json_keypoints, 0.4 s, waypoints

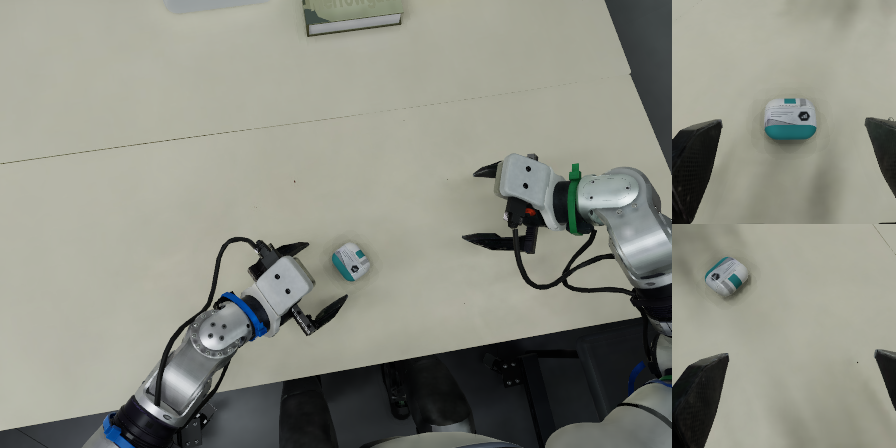R 302 -163 129, 30 65 -70, 90 -43 -1, 81. L 262 51 92, 37 -78 -51, -91 -42 -1, 80. Camera 157 56 747, 25 -6 -97, -20 -98 0
{"right": {"points": [265.9, -240.1, 213.6, 256.2, -141.1, 129.7, 347.4, -184.0, 129.1]}, "left": {"points": [217.9, 145.0, 152.4, 216.5, 30.3, 91.1, 307.6, 72.6, 92.2]}}

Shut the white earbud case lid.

{"done": true}
